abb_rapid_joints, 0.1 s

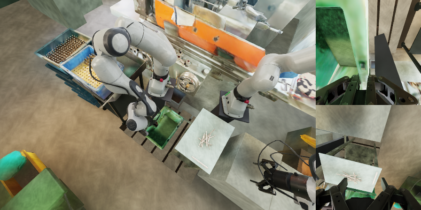R joints -106 30 -65 -122 10 125 -80, -514 -348 148, 11 34 -94, -99 13 -7, 87. L joints 128 50 37 -138 -36 141 40, -305 264 -102, 46 -24 -85, 37 93 -6, 16. Camera -628 170 897, 42 10 -90, 28 -96 3
T_ROB_R: MoveAbsJ [-106.1,30.2,-65.2,-122.4,10.0,124.6,-80.0], vmax, fine, tool0;
T_ROB_R: g_MoveTo 87.2;
T_ROB_L: MoveAbsJ [128.5,50.0,36.8,-138.2,-36.4,140.9,39.9], vmax, fine, tool0;
T_ROB_L: g_MoveTo 15.8;

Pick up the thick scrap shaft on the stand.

T_ROB_R: MoveAbsJ [-112.5,27.5,-66.9,-128.4,12.7,127.4,-84.3], vmax, fine, tool0;
T_ROB_R: g_MoveTo 87.8;
T_ROB_L: MoveAbsJ [129.7,48.4,34.4,-147.9,-41.4,151.3,45.9], vmax, fine, tool0;
T_ROB_L: g_MoveTo 0.0;
